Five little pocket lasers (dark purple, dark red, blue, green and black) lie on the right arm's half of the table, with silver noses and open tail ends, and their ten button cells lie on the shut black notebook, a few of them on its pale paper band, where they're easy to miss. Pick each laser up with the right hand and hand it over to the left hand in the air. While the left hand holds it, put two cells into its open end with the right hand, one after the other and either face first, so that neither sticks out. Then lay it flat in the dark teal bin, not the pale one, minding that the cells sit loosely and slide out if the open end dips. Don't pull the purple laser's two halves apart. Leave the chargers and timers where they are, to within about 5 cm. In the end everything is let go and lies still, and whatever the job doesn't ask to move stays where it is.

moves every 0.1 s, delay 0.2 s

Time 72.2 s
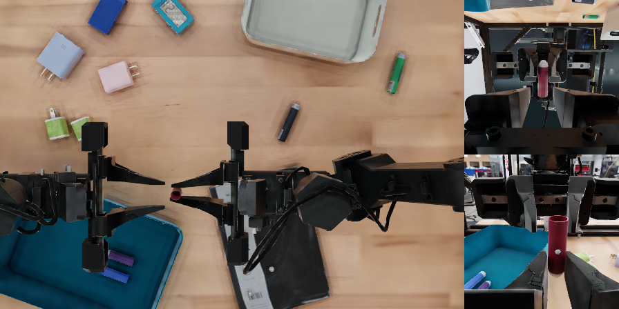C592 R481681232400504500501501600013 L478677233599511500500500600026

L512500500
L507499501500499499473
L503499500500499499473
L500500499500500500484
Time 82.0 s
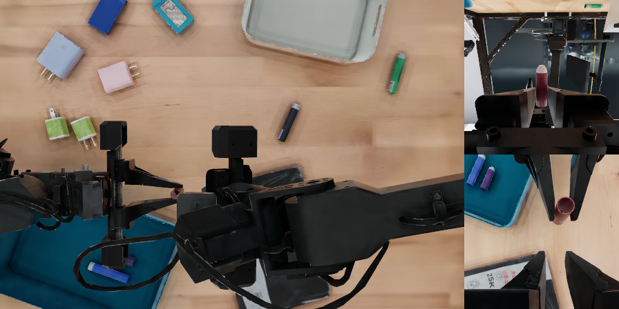C592 R492677230458591502502499600016 L483678234600503501499499600013

R526527494499500493500
R517517496500499496500
R516517496500499496500
R519522495500500495500
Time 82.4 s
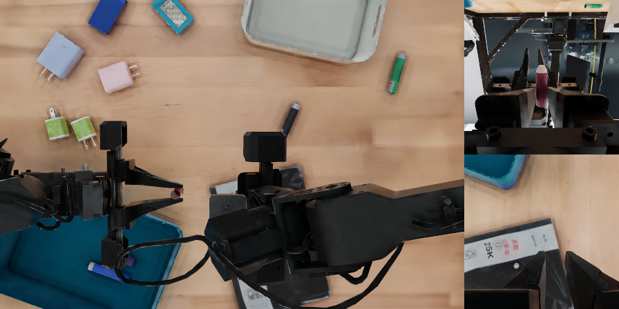C592 R502686228466594501502499600016 L483678234600503501499499600013

R521526494500501494500
R515518496500500496500
R511515497499500497500
R509514498499501497500
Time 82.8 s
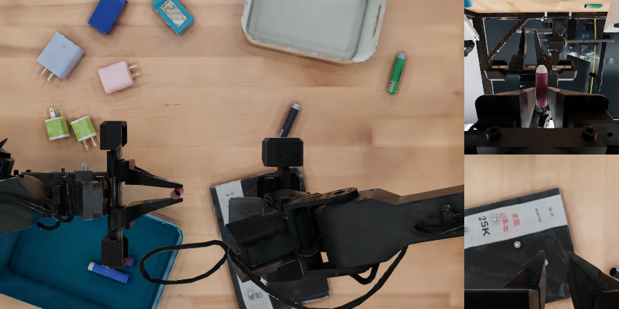C592 R509695227472596502502498600016 L483677234600503501499499600013

R509514497500500497500
R507512498500500497500
R506510498
R505508499
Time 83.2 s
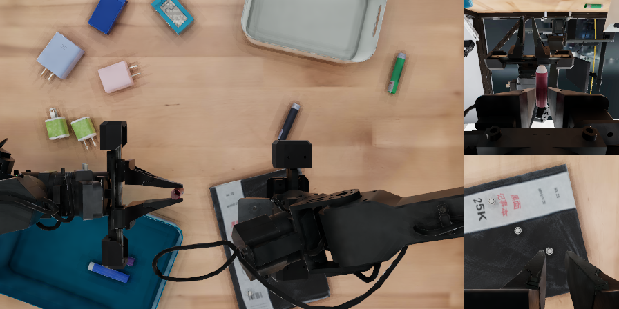C592 R513700226476597501501499600016 L483677234600503501499499600013

R503506498500500499500
R502504499
R501504500
R502505500500500499500
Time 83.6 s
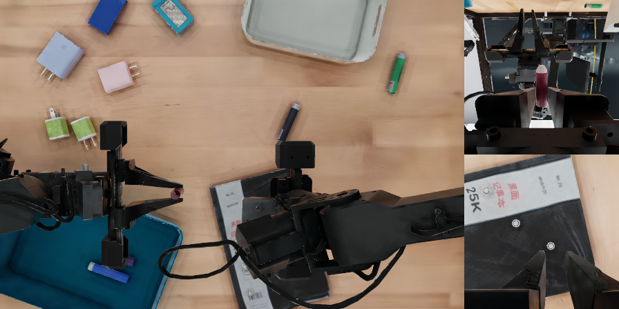C592 R515703226477597502501499600016 L483677234600503501499499600013

R501505499
R501504499500500499500
R501503500
hold
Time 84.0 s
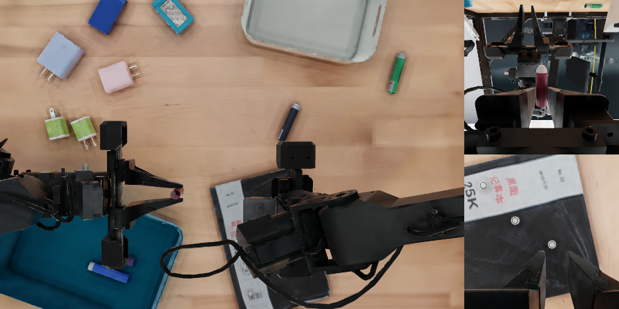C592 R515705225479598502501498600016 L483677234600503501499499600013

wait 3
R498505500
R497512500
R496515500
R497515500
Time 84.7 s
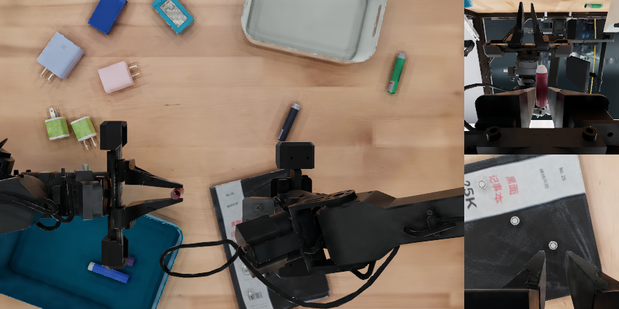C592 R515706225479598502502499600016 L483677234600503501499499600013

R498511500
R500507500
R500503500500500500484
R500501500500500500484
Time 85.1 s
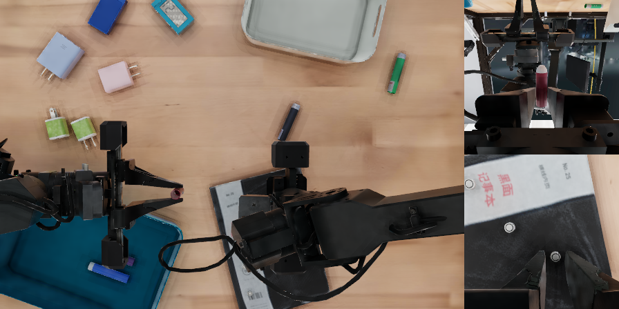C592 R514712225479598502502499600016 L483677234600503501499499600013

R500501500500500500494
R500501500500500500494
R500500500500500500494
R499492501
R498484501
R489470503500500503494
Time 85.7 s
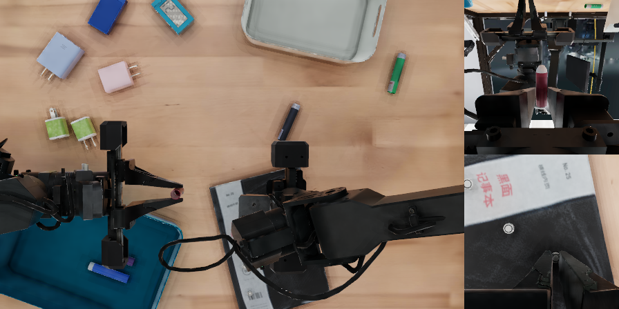C592 R514712225479598502502499600006 L483677234600503501499499600013

R482461505500500506494
R476457507500500508494
R473456509500500509494
R471457510500500509494
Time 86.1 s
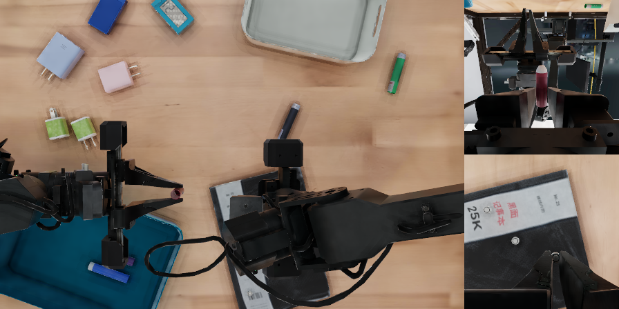C592 R509700226474597501502500600006 L483677234600503501499499600013

R469457509500500509494
R469459508500500509494
R469461508501500509494
R473467506501500508494
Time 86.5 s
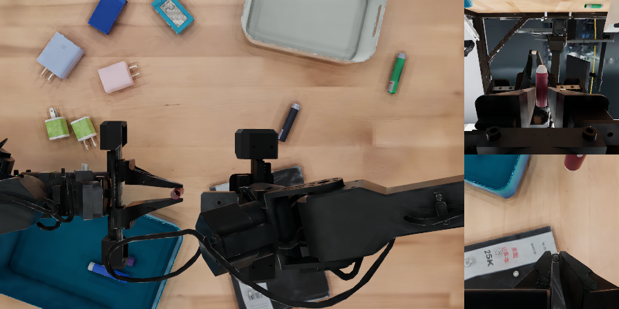C592 R497683229463593500502500600006 L483677234600503501499499600013

R477472505501500507494
R485480503500501504494
R490486502
R495493501
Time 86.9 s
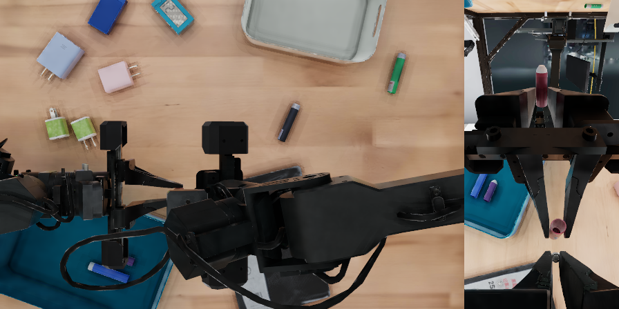C592 R486671231454589501501500600006 L483677234600503501499499600013

R498497500
hold
hold
hold
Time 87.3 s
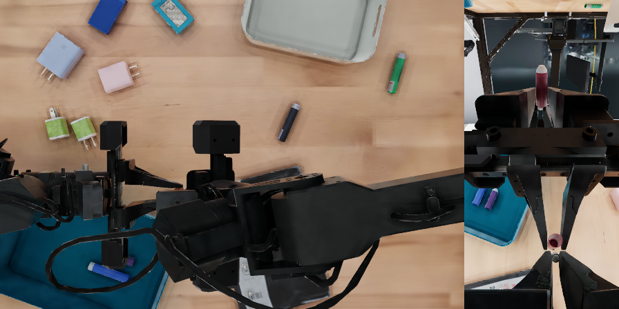C592 R485669231454589501502500600006 L483677234600503501499499600013

R497501500
R495501500501500500494
R494501501
R496501501
R496501500
R496502500501500500494
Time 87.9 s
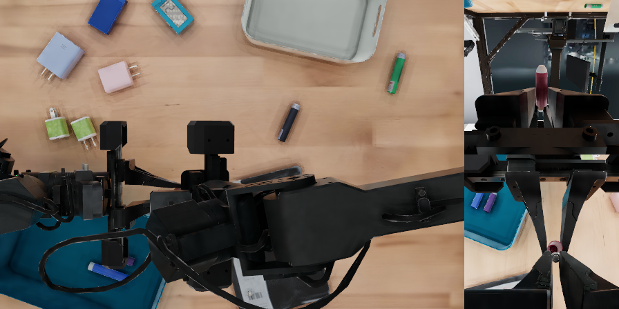C592 R483669232453588502502499600006 L483677234600503501499499600013

R496502501
R497501500
hold
hold
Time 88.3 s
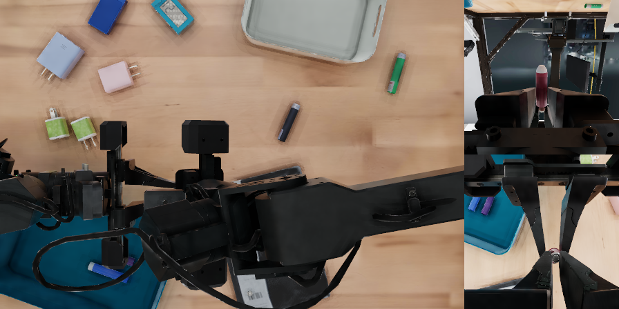C592 R481670232453588502502498600006 L483677234600503501499499600013

R500500500501501500514
R500500500501501500510
R500500500500500500507
hold
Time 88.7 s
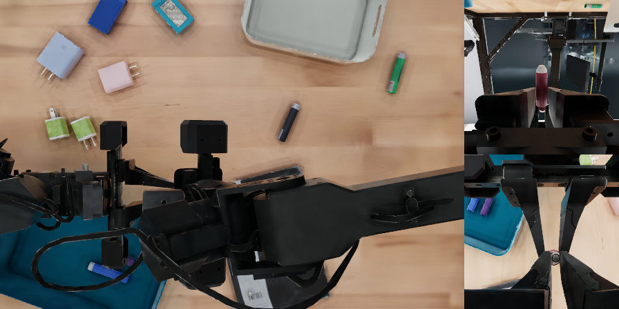C592 R481670232453588504503497600016 L483677234600503501499499600013

hold
hold
hold
hold
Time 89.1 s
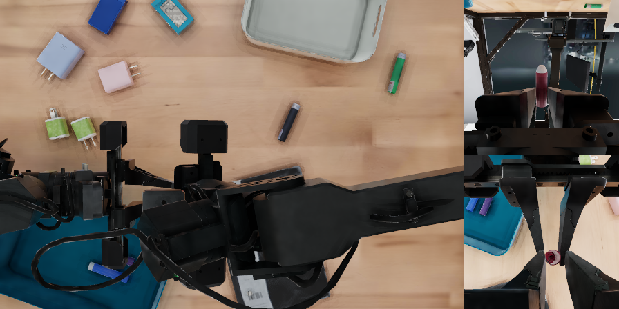C592 R481670232454589503503498600016 L483677234600503501499499600013

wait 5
R507503502501498499510
R515506505503497498510
R521510509506492496506 L494501499501501504490
R522513512508488494500 L488501497502503508490
